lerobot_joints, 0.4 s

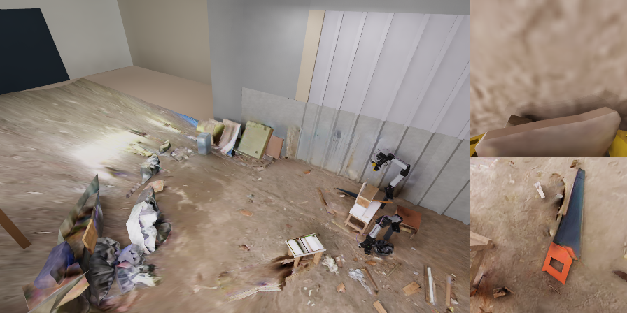R joints -13 78 98 -84 -6 -11, 274 -314 305, 46 -1 -89, -2 -100 0, 94. L joints 48 161 80 -17 -8 53, 210 533 -260, -19 1 -98, -11 -99 1, 62. Camera 1019 2453 2089, 32 -75 -58, -92 -39 0
{"right_j1.pos": -13.2, "right_j2.pos": 77.6, "right_j3.pos": 98.1, "right_j4.pos": -83.7, "right_j5.pos": -5.5, "right_j6.pos": -11.1, "right_grip.pos": 100, "left_j1.pos": 47.9, "left_j2.pos": 160.6, "left_j3.pos": 80.5, "left_j4.pos": -17.2, "left_j5.pos": -8.3, "left_j6.pos": 53.5, "left_grip.pos": 66}

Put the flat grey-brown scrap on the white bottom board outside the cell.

{"right_j1.pos": -13.2, "right_j2.pos": 77.6, "right_j3.pos": 98.1, "right_j4.pos": -83.7, "right_j5.pos": -5.5, "right_j6.pos": -11.1, "right_grip.pos": 100, "left_j1.pos": 47.8, "left_j2.pos": 146.3, "left_j3.pos": 74.9, "left_j4.pos": -24.1, "left_j5.pos": -8.3, "left_j6.pos": 53.0, "left_grip.pos": 23}
